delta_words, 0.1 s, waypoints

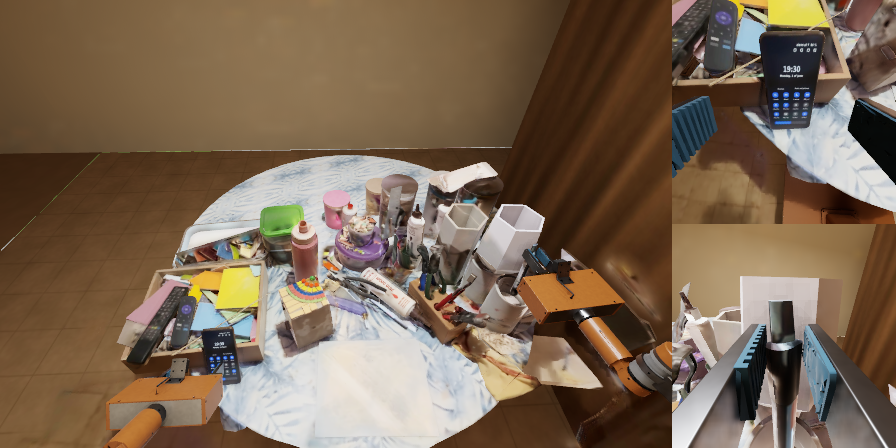R 460 566 499, -12 4 99, 99 -3 12, 22. L -299 682 282, -3 70 71, 100 0 5, 88. Base. Camera 852, -1 68 73, 100 1 0

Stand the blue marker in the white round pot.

R down 89 near 4 cw 2 close 22 L right 0 tipaway 0 B499500501
